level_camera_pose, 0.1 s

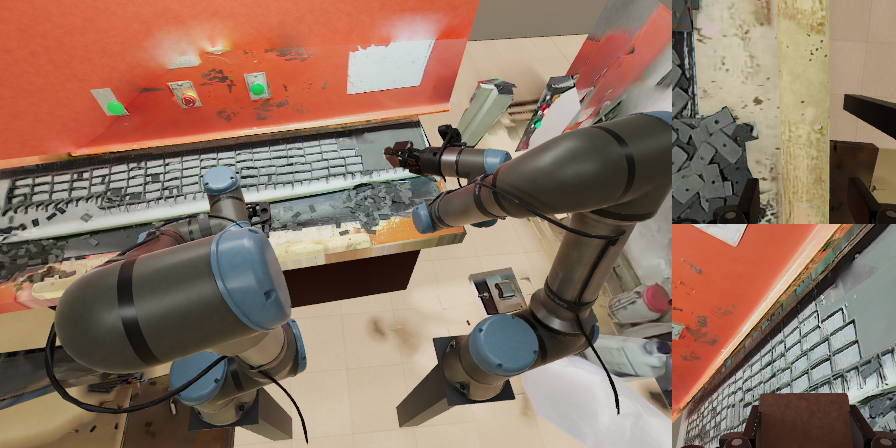R 154 762 744, -70 45 55, 56 83 4, 55. L -266 905 521, 0 100 0, 16 0 -99, 61. Camera 967, -1 83 56, 100 1 0
R539691436430545555556583504055 L434726380500600500516500401061

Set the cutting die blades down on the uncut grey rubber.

R540702456447561559578563505015 L434726380500600500516500401062
